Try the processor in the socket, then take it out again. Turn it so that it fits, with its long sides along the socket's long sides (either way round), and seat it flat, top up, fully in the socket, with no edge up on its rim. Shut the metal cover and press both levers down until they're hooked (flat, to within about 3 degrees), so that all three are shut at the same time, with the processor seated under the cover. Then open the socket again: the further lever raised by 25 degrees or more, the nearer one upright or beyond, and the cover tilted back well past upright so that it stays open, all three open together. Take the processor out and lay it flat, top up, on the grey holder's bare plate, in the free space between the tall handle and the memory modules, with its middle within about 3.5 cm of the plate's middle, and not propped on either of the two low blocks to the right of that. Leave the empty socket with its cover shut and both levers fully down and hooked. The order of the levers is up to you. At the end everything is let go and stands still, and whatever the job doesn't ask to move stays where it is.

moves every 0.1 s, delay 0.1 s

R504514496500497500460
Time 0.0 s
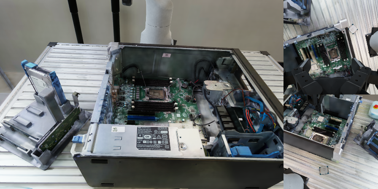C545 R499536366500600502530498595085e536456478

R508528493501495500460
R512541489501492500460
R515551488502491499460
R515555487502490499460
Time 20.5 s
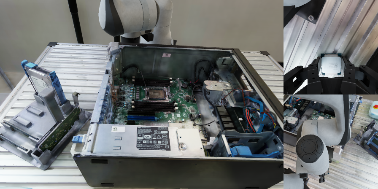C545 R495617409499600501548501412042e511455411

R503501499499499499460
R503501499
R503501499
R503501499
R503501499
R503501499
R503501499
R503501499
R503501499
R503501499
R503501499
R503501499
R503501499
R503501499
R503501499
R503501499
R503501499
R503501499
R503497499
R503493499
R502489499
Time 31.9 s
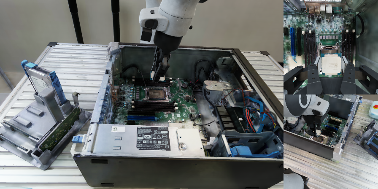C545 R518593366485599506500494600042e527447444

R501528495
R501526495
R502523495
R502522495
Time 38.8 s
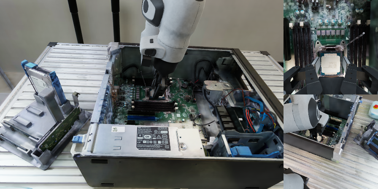C545 R520611365486599506501494600048e521451418

R498498499
R496499504
R496500506
R496500507
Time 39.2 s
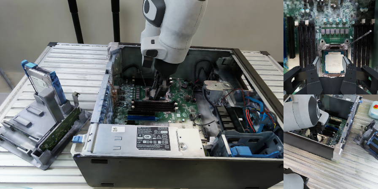C545 R520610363486599505500495600047e521452418

R496500507
R496500507
R496500507
R496500506
R496499505
R496499504
R496499504
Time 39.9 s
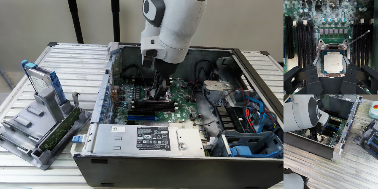C545 R520610364487599505500495600047e521452418

R496499504
R496499504
R497499503
R498499501
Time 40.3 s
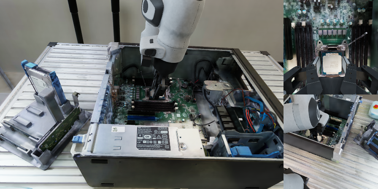C545 R520610365487599505501495600047e521451418

hold
hold
R501499498
R501499497
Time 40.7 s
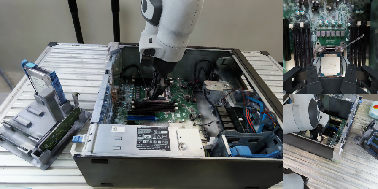C545 R519610366487599505500495600047e521451419

R501499497
R501499497
R501499497
R501499497
R501491498
R501483500
R506471501499500496500
R511462504498500493500
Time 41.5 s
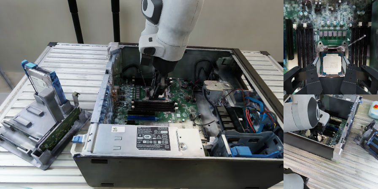C545 R519608364487599504500496600047e522451422

R519457507497500491500
R525456509496500489500
R533464510497500492500
R539473510498500494500
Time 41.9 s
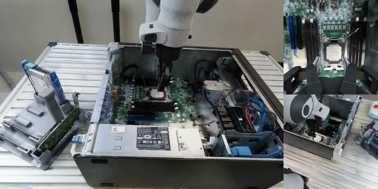C545 R524598363496600501500499600047e526448435

R545485510499500497500
R549494510
R538500509
R534507509502502499500
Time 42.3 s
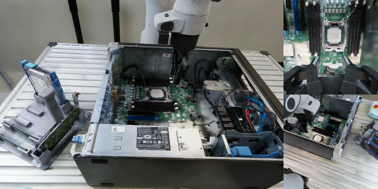C545 R536592363499600498498502600047e528447445

R531511507502503499500
R523521505502504499500
R516530504502504499500
R503527501502504498500
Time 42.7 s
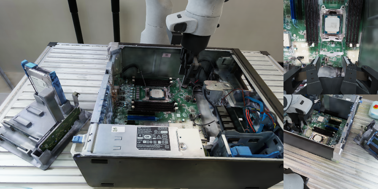C545 R542593365499600499497501600047e529447445

R493522501502503499500
R483513500501503499500
R477505498
R472502498
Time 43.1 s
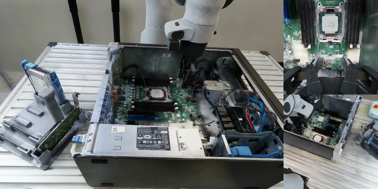C545 R542598366499600500499500600047e529448438

R468501499
R467503501
R468505503
R471509503
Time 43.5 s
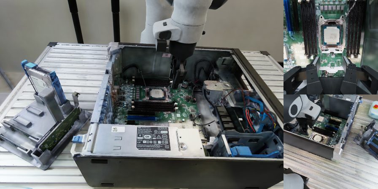C545 R533598365500600500500500600047e528447438

R472513503
R476519503
R478524502
R483528502
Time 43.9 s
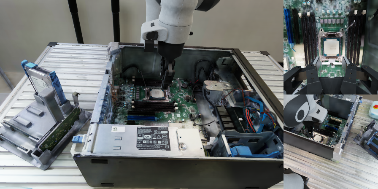C545 R526599365500600499500501600047e526448436

R486530502
R489517501502500499460
R490503500504500499460
R490491497504500500460
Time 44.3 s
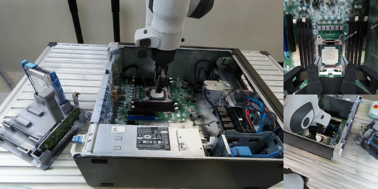C545 R522604366500600500500500600039e525448429

R491483495505501500466
R491479496506501500475
R490478497506500500484
R483480500507500500493
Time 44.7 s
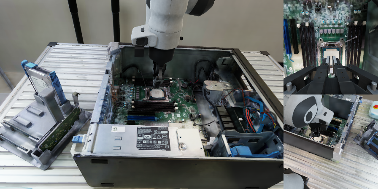C545 R520601364500600504500496600004e524448432

R477484502509500500500
R467489504511500500500
R460494505512500499500
R457497506513500499499
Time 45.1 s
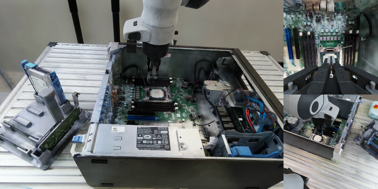C545 R513596365499599512500488599001e524448436

R460500506513500499499
R469503504511500499499
R479507508510500499499
R487508511510500499499
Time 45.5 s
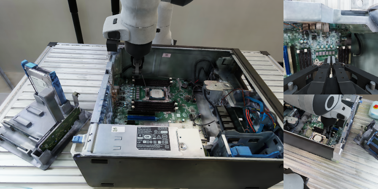C545 R502594367500598521501479598001e522448434

R492508513509500499499
R495507513508499499499
R497506512506499499499
R498506512506500499499
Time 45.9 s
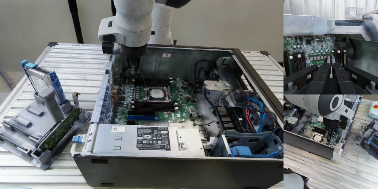C545 R500595370500596527500473596001e521448432

R499505512505500499499
R499506513505500499499
R499506513505500500499
R499505511504500500499
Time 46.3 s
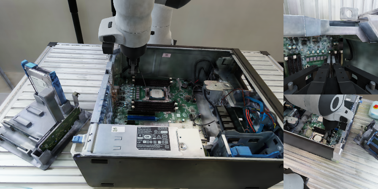C545 R500595372500596529500471596001e521448432

R499505508503500500499
R500504506
R500504506
R500504505
R500504505
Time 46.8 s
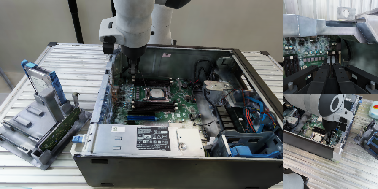C545 R499595374499595531499469595001e521448432

R499503503
R499502501
hold
hold
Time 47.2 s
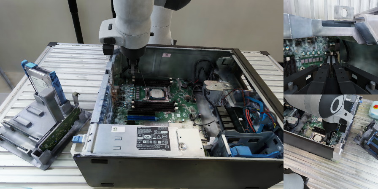C545 R499596375500595532500468595001e520448431

hold
R500499498
R500499498
R500499498
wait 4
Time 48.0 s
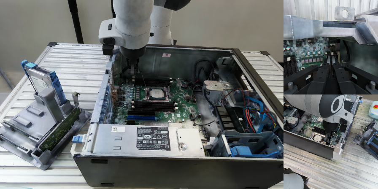C545 R499596374500595532500468595001e520448431

hold
R502496490496501500499
R503492479491500500499
R513489474486500500499
R523488472483500499499
R539488481482500499499
R549489489482500499499
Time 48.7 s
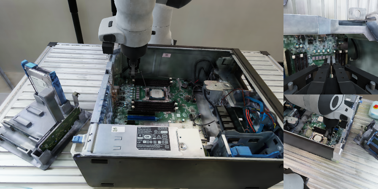C545 R501594367499597523500477597001e521448433

R544492498485501499499
R546493502487501499540
R546494503488501499540
R539495503489501499540
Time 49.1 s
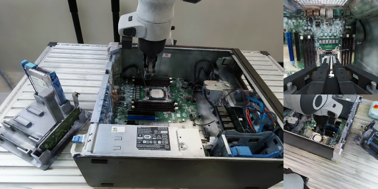C545 R513592365500599513499487599009e524447439

R542496503491501499532
R544497503492501499524
R538498502493501500515
R541499502493501500506
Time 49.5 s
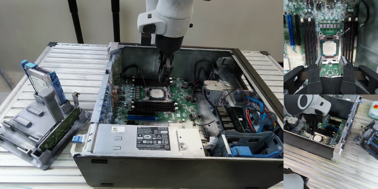C545 R525592365500600508499492600043e526447443

R543500502494501499500
R537500502494501499500
R537502502494501499500
R535503502494501499500
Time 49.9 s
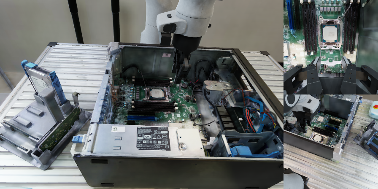C545 R537592365499600505499495600046e528447444

R529504502495502499500
R520512502496501498500
R511518501497501498500
R505522501497502498500
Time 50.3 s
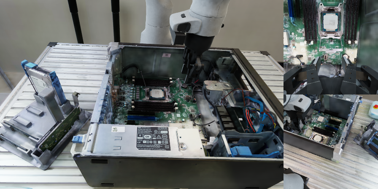C545 R545592365499600502499498600046e529447444

R503522501498502498500
R502519501
R501516500
R501514499
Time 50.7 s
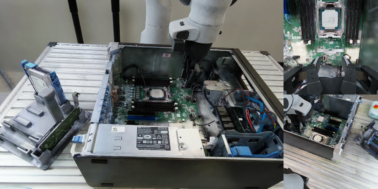C545 R545597365500600502499498600046e530448437

R500513499
R499513498
R499511498
R499508498
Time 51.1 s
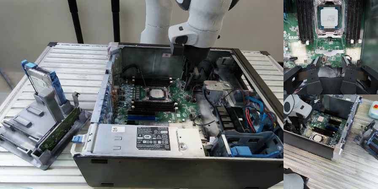C545 R546600366500600503500497600046e530448433

R499505498
R500503498
R500501497497500500500
R499501499
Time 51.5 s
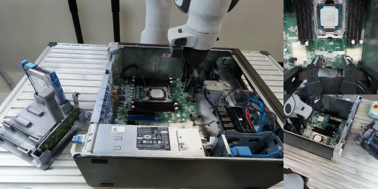C545 R546602365500600502500498600046e530448431

R499501500
R498501502
R499501502
hold
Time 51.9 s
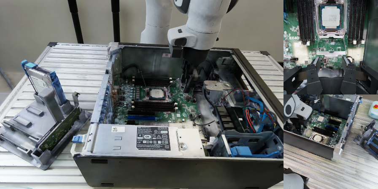C545 R546602365500600500500500600046e530448431

hold
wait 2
R493499499
R486498499
R479496500
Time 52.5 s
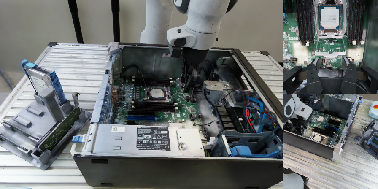C545 R545602365500600500501500600046e530448431

R474493500
R470489500
R469486501
R468486502
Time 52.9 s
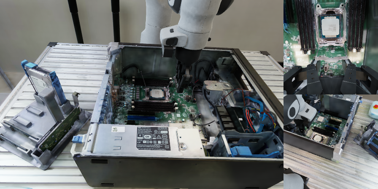C545 R539602365500600500502500600046e529448431

R468488504
R468494505501497500500
R469500505502497500500
R472508505502497500500
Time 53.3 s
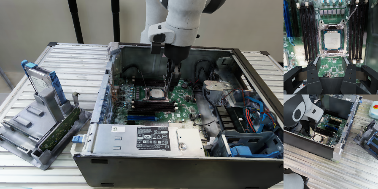C545 R530600364500600499503501600046e527448434

R475513504501497500500
R480519502501497500500
R484523501501497499500
R487513500502497499460
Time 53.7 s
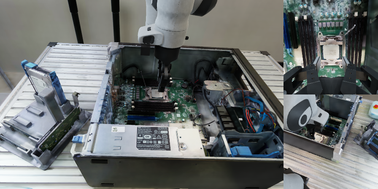C545 R524603365499600499502501600046e525448431

R488501499503497499460
R488489496504498500460
R488480494505498500467
R488475495506497500476
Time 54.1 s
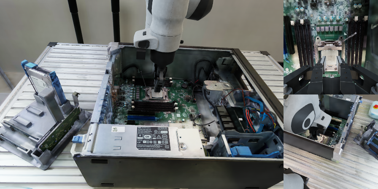C545 R521605366500600501502499600019e524449428

R488472495507497499486
R483473498508497499495
R478476500509498499500
R468481502511498499500
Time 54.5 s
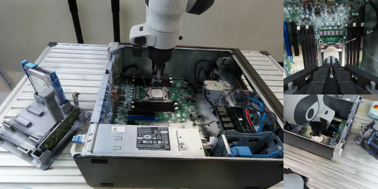C545 R518600364500600507502493600001e524448432

R460486504512498499500
R456490505513497499499
R458492505513497498499
R467495504512497498499
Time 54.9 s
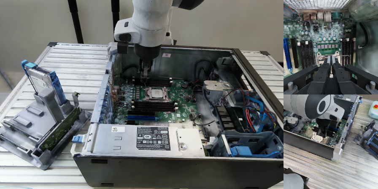C545 R507596366499599516503484599001e523448433

R477498508511497498499
R485500511510497498499
R491500513509497498499
R494499513508497498499
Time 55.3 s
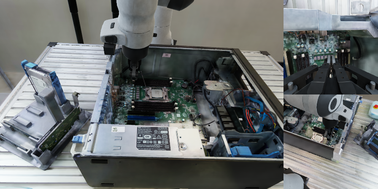C545 R500596368499597524503476597001e521448431

R496498512507498498499
R497497512506498498499
R497497512506498498499
R498498512505498498499
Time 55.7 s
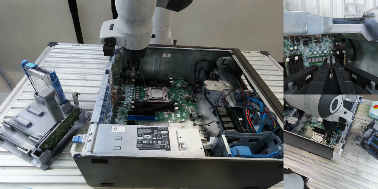C545 R500597371499596528502472596001e520448430

R498498512505498498499
R499498510504498498499
R499497508504498498499
R499497507503498498499
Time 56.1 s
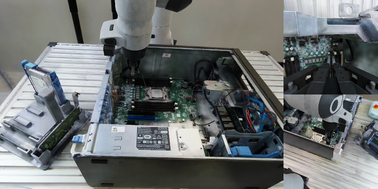C545 R500597373499595530502470595001e520448430

R499496506503499498499
R499496505503499498499
R498496505503499498499
R499496503502498498499
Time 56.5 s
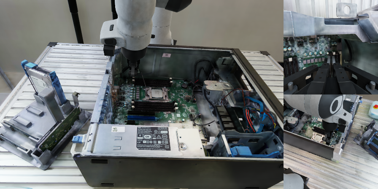C545 R500597374499595531502469595001e520448430

R499496501
R500497499
R501497498
R502498498
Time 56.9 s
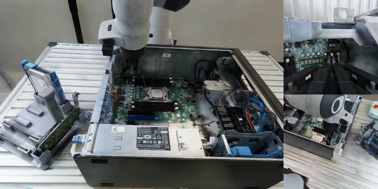C545 R499597375499594533500467594001e520448430

R503498499
R503499499
R502499500
hold
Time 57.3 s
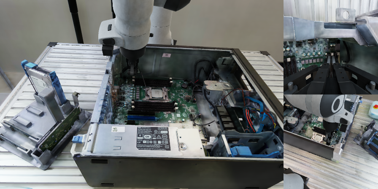C545 R499596374499594533499467594001e520448431

hold
hold
hold
hold
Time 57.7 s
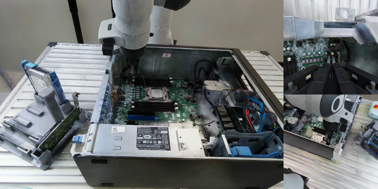C545 R499596374500595532500468595001e520448431

R509501501
R516501501
R523501502
R527500502
R528499502
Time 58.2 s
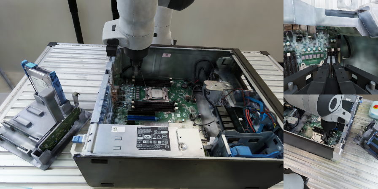C545 R503596374501595533499467595001e521448431

R528499503
R527501503
R526502503500503502499
R526505503500503502499
